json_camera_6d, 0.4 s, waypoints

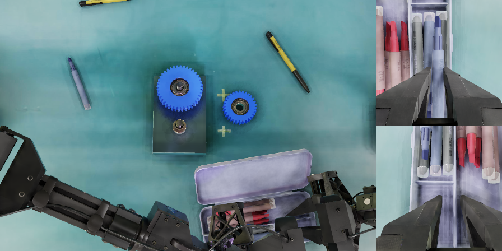R 192 176 772, -68 27 68, -18 -96 20, 16. L 103 209 741, 38 13 91, 15 97 -20, 10. Camera 804, 2 -21 -98
{"right": {"position": [0.192, 0.176, 0.772], "rotation": [-0.707, -0.014, -0.707, -0.184, -0.962, 0.203], "gripper": 0.016}, "left": {"position": [0.103, 0.209, 0.741], "rotation": [0.911, -0.213, -0.353, 0.148, 0.968, -0.202], "gripper": 0.010}}

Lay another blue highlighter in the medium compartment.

{"right": {"position": [0.193, 0.174, 0.776], "rotation": [-0.716, -0.018, -0.698, -0.175, -0.963, 0.204], "gripper": 0.016}, "left": {"position": [0.101, 0.209, 0.746], "rotation": [0.913, -0.214, -0.346, 0.153, 0.969, -0.196], "gripper": 0.000}}
